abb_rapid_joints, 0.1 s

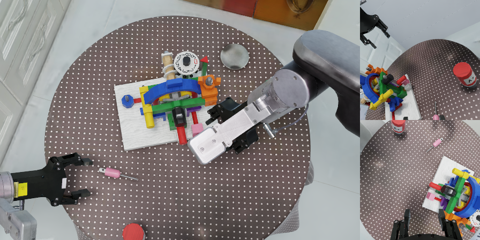R joints 120 39 -126 -99 41 1 56, 392 -65 223, -5 39 -92, 76 61 22, 50. L joints -40 89 77 -112 -12 -29 -20, 311 191 141, 29 -81 -52, -81 8 -58, 57. Camera 123 -6 1075, 32 2 -95, 6 -100 0
T_ROB_R: MoveAbsJ [120.2,38.8,-126.0,-98.9,40.9,0.6,55.9], vmax, fine, tool0;
T_ROB_R: g_MoveTo 50.1;
T_ROB_L: MoveAbsJ [-40.3,89.0,76.7,-112.4,-11.7,-28.9,-20.2], vmax, fine, tool0;
T_ROB_L: g_MoveTo 57.0;

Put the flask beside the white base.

T_ROB_R: MoveAbsJ [120.3,38.9,-126.2,-99.0,40.9,0.7,56.1], vmax, fine, tool0;
T_ROB_R: g_MoveTo 50.8;
T_ROB_L: MoveAbsJ [-40.7,88.1,76.4,-110.4,-20.8,-29.0,-30.7], vmax, fine, tool0;
T_ROB_L: g_MoveTo 57.3;
